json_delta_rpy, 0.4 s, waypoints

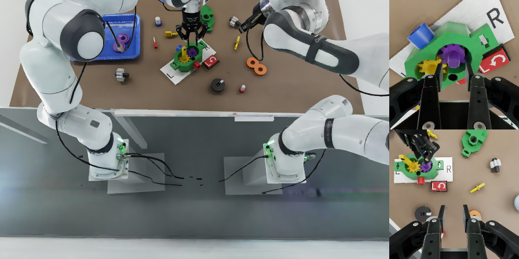R 367 -177 263, 30 29 -91, 66 -75 -2, 30. L 419 20 100, -25 -3 -97, 12 -99 0, 34. Camera -281 14 1001, 31 -1 -95, 1 -100 1

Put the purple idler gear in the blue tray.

{"right": {"position": {"x": 0.0, "y": -0.1, "z": -0.1}, "grip": 0.34}, "left": {"position": {"x": -9.4, "y": -0.9, "z": -36.4}, "rotation": {"roll": 0.0, "pitch": 0.6, "yaw": 0.5}, "grip": 0.38}}
